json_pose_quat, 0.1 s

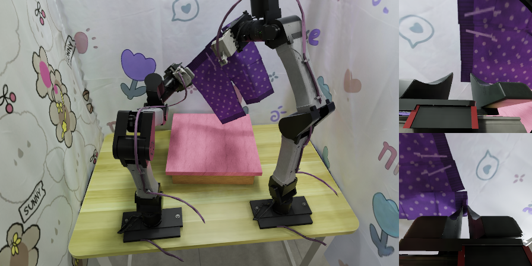R 351 -85 545, 85 42 -32, 7 51 86, 12. L 414 78 368, 64 -69 34, -32 -64 -70, 46. Camera -524 125 841, 76 -8 -65, -11 -99 0
{"right": {"position": [0.351, -0.085, 0.545], "rotation": [0.408, 0.265, 0.768, 0.417], "gripper": 0.012}, "left": {"position": [0.414, 0.078, 0.368], "rotation": [0.008, -0.389, 0.425, -0.818], "gripper": 0.046}}

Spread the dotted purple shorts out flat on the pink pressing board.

{"right": {"rotation": [0.409, 0.264, 0.768, 0.417], "gripper": 0.000}, "left": {"position": [0.419, 0.072, 0.370], "rotation": [0.017, -0.384, 0.421, -0.821]}}
